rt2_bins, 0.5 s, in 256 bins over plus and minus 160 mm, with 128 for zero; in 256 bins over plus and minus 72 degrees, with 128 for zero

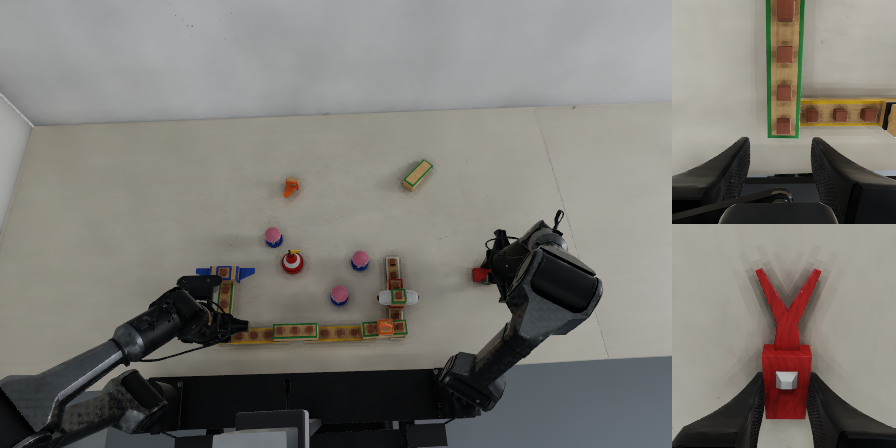R 245 -427 17, 2 16 -99, -99 12 0, 31. L 127 188 101, 4 1 -100, -4 -100 -1, 46. Camera -40 -48 1013, 40 -3 -92, -5 -100 1

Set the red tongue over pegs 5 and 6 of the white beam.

0 128 128 128 128 128 128 255 128 128 128 128 128 128 137
